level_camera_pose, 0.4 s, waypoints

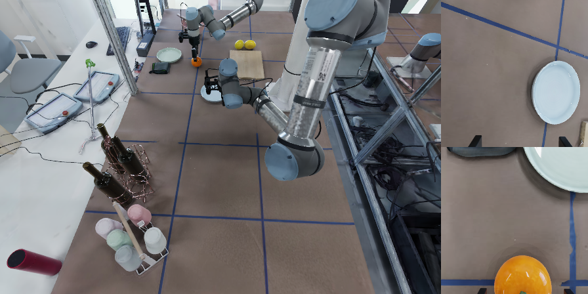R -172 947 1457, 1 100 0, 5 0 100, 88. L 15 838 941, -6 89 45, -12 -45 88, 87. Camera 1004, 0 81 58, 100 0 0
R457737614501600500505500600088 L504709485494589545488455588087

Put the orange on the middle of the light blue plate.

R457746614501600500505500600088 L504710485494589545488455588087
